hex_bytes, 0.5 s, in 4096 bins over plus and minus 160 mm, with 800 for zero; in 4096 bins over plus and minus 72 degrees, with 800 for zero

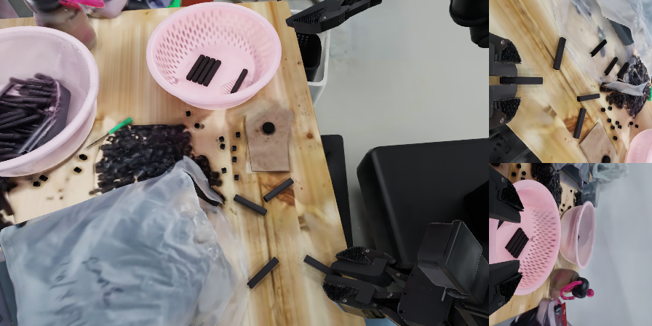R 72 415 508, -94 24 -24, -27 -8 96, 48. L 134 519 90, -61 72 34, 52 4 85, 10. Camera 549, 1 89 46, 100 -1 0

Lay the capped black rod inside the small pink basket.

83F70384986782B75E989B0E9148F67FA807932FFF
